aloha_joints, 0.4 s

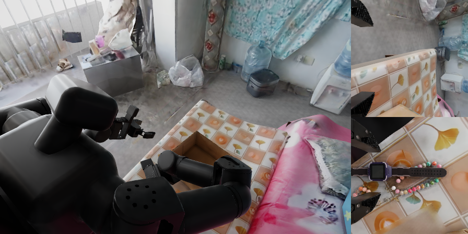R joints -70 -29 111 -112 -119 50 -57, 201 -70 22, 0 0 -100, 86 -51 0, 53. L joints 10 11 0 -124 10 54 -4, 480 216 108, 80 -14 -59, -16 -99 3, 82. Camera -53 -360 963, 57 43 -70, 60 -80 0
[0.170, 0.186, 0.001, -2.165, 0.177, 0.940, -0.076, 1.00, -1.229, -0.501, 1.940, -1.954, -2.075, 0.873, -0.999, 0.64]

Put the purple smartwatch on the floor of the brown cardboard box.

[0.170, 0.186, 0.001, -2.165, 0.177, 0.940, -0.076, 1.00, -1.222, -0.495, 1.944, -1.942, -2.060, 0.872, -0.989, 0.04]
